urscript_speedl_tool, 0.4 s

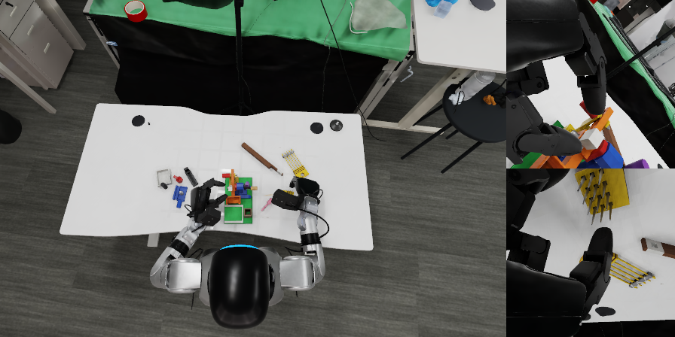R 147 1045 290, -25 97 -2, -3 1 100, 59, tips 1 50 136, -2 119 131, -42 45 65. L -113 975 286, 77 48 42, 19 47 -86, 29, tips 14 -66 127, 12 -102 132, -36 -43 61. Camera 1091, 0 93 36, 100 0 0

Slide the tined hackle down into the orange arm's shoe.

speedl(in_tool([-0.074, -0.003, -0.086, -0.01, -0.08, -0.15]), a=5) # right
rq_move(174) # right
set_thumb([0.003, 0.017, -0.001]) # right
set_index([0.003, -0.013, -0.001]) # right
set_middle([0.000, 0.000, 0.000]) # right
speedl(in_tool([0.000, 0.000, 0.000, 0.00, 0.00, 0.00]), a=5) # left
rq_move(165) # left
set_thumb([0.000, 0.000, 0.000]) # left
set_index([0.000, 0.000, 0.000]) # left
set_middle([0.000, 0.000, 0.000]) # left
